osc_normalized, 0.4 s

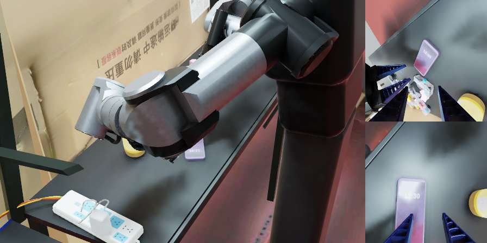R 273 29 86, 1 58 -82, 76 53 38, 39. L 274 170 134, -20 -68 -71, 41 60 -69, 40. Camera -250 1036 919, 39 -71 -59, -88 -48 0

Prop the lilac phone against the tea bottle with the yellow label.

[0.022, -0.055, -0.014, -0.299, 0.136, -0.081, -0.16, 0.084, 0.022, -0.038, -0.021, -0.049, -0.199, 0.24]
